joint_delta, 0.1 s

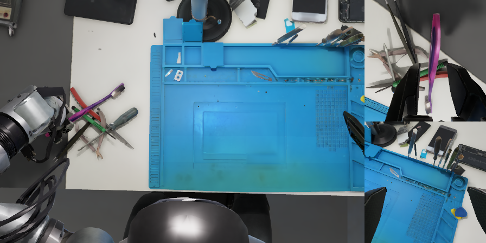R joints -9 -47 -48 -39 9 81 76, 240 -272 201, 73 34 -60, 40 -92 -4, 82. L joints -116 82 -132 -11 112 -49 25, 214 265 57, -3 4 -100, 80 60 -1, 28. Camera 154 10 865, 8 3 -100, 4 -100 -3

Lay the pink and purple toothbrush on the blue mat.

L558472501530494547464499
